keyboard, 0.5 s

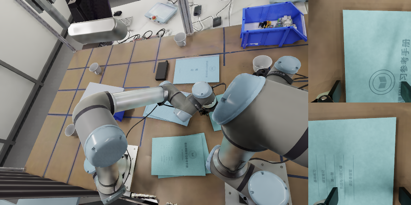R 261 914 382, -15 99 -2, 98 15 13, 88. L 42 915 352, 16 99 2, 98 -17 12, 87. Camera 927, -30 84 44, 94 34 0

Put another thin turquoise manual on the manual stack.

R> a6 f1 L> f1 w1
